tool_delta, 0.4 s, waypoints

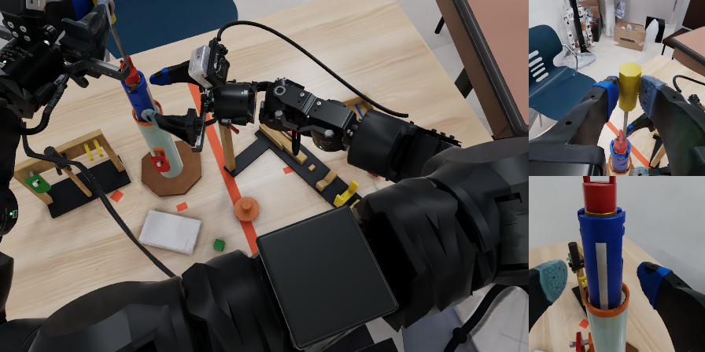R -168 550 383, -100 0 8, 8 2 100, 57. L -180 366 379, 37 16 91, 93 0 -38, 16. Camera 798, 0 91 42, 100 0 0

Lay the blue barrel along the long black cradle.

R500500510500500500499 L500500500500500500484
